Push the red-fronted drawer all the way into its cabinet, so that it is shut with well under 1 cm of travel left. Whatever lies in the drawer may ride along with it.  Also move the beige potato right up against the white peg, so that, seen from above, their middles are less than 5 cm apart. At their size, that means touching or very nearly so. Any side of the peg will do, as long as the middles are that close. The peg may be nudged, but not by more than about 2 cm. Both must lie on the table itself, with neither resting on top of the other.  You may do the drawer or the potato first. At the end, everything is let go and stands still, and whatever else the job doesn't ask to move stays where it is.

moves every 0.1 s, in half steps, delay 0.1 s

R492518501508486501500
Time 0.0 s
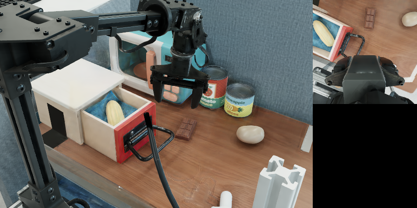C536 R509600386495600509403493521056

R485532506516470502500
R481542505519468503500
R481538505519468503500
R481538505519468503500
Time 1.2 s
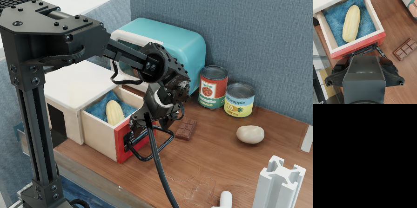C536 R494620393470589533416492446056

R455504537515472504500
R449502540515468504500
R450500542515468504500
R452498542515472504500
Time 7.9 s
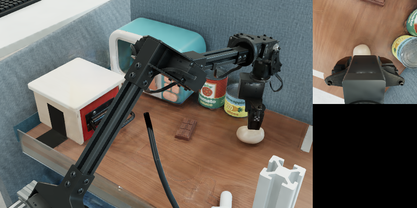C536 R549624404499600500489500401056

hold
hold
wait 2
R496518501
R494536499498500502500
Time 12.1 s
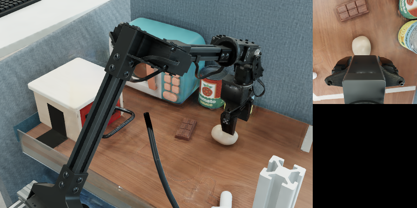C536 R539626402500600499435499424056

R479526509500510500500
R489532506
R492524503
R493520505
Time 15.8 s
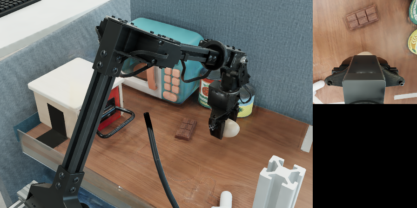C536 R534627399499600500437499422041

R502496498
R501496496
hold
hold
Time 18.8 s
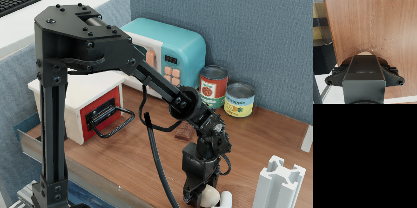C536 R519635361499600500437500422041

R500506500
R502504502
R502504502
R502504502
hold
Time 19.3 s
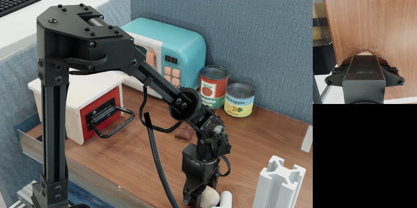C536 R519635361499600500437500422041

hold
hold
hold
R500500500500502500517
R500500500500502500517
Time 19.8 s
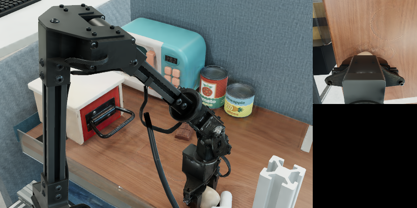C536 R519636361499600500437500422045

R500500500500502500511
hold
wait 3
R502480502
R505460503
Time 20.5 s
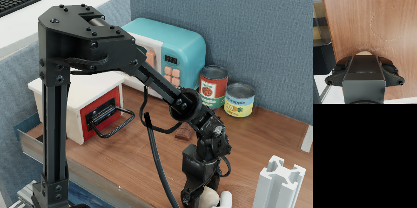C536 R519636361499600500437499422056

R504436501
R507416503
R504418501
R504426499
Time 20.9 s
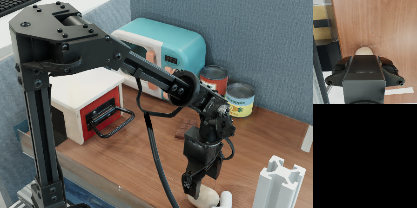C536 R519623361497600500437498422056

R502456500
R502482500
R500494498
R500494500
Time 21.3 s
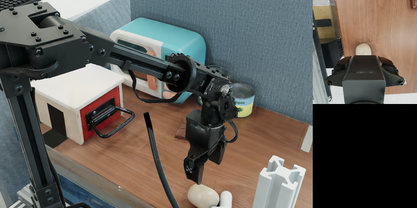C536 R520618362498600500437499422056

R500494498
R500494498
hold
hold
hold
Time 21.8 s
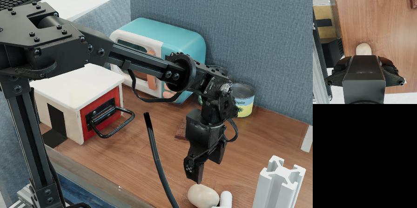C536 R520617362498600500437499422056

hold
hold
hold
hold
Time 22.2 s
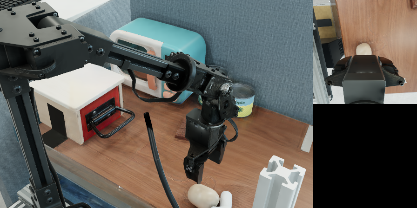C536 R520617361498600500437499422056

hold
hold
hold
hold
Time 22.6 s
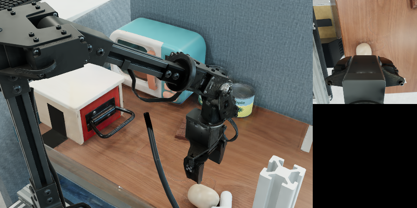C536 R520617361498600500437499422056

hold
hold
hold
hold
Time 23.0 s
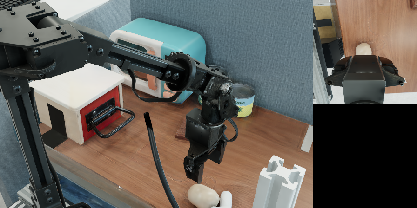C536 R520617361499600500437499422056

done
